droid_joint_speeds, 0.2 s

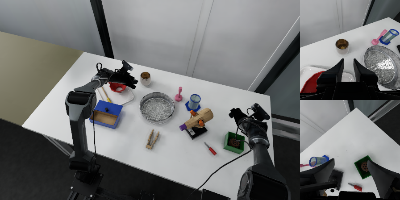R joints -3 93 -62 -1 29 34, 415 -330 168, 57 -8 -82, -53 -80 -29, 91. L joints 12 119 -84 -63 39 87, 530 274 131, 62 -42 -66, -53 -85 4, 27. Camera -109 -50 928, 55 19 -82, 33 -95 -1

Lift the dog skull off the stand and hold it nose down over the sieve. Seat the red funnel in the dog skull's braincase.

[0.10, 0.02, -0.13, 0.35, 0.25, -0.05, 0.08, 0.23, 0.11, -0.16, 0.07, 0.19, 0.10, 0.74]
